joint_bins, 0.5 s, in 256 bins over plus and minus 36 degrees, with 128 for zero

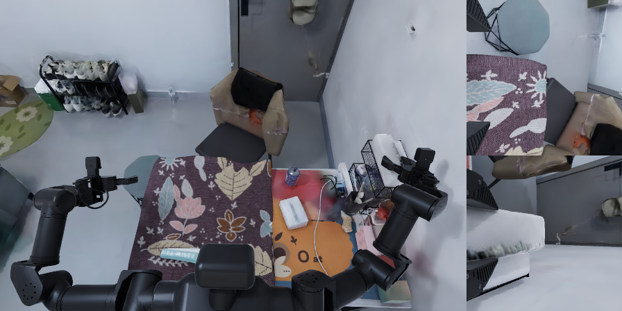R joints -39 -56 -21 -81 -1 69 56, 565 -678 345, 84 -1 -55, -2 -100 0, 66. L joints 6 82 32 -97 108 71 13, 492 452 262, 60 -22 -77, -7 -97 22, 108. Camera -80 -40 1321, 55 3 -83, 3 -100 -1

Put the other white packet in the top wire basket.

133 131 124 127 129 125 127 103 128 128 128 128 128 128 128 255
